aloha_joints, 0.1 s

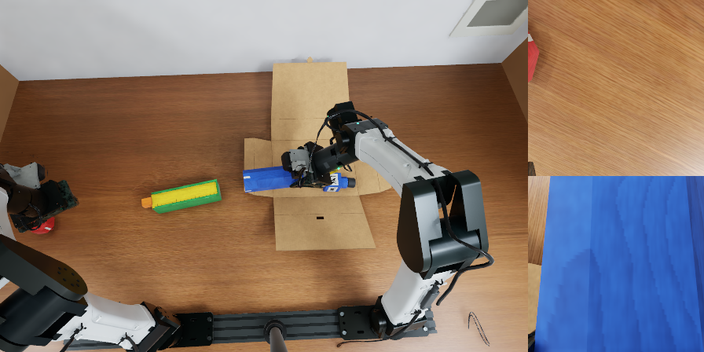R joints 10 114 77 -47 -47 -83, 348 -59 87, -7 73 -68, 100 10 1, 53. L joints 44 106 84 -59 2 15, 277 507 108, 13 8 -99, 48 -88 -1, 77. Camera 68 20 797, 37 -1 -93, -4 -100 -1
[0.762, 1.853, 1.469, -1.034, 0.040, 0.268, 0.77, 0.176, 1.991, 1.338, -0.828, -0.821, -1.455, 0.52]

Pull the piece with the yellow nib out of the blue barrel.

[0.661, 1.669, 1.288, -0.961, 0.123, 0.488, 0.78, 0.171, 1.961, 1.334, -0.835, -0.792, -1.411, 0.12]
